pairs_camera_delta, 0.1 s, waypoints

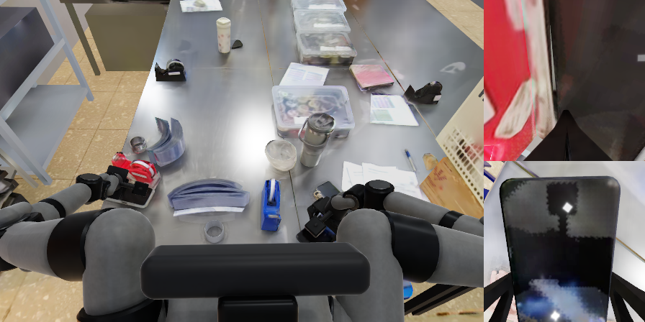R 250 212 874, -16 72 68, -63 -60 49, 81. L -420 84 1004, -8 17 98, -23 96 -18, 0. Camera 851, 2 -65 -76

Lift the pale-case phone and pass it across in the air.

R: position x=+7 y=+0 z=+4 rotation rx=+0.1 ry=+1.6 rz=+1.9 grip=-42 | L: position x=+2 y=+13 z=-2 rotation rx=-1.5 ry=+0.1 rz=-0.6
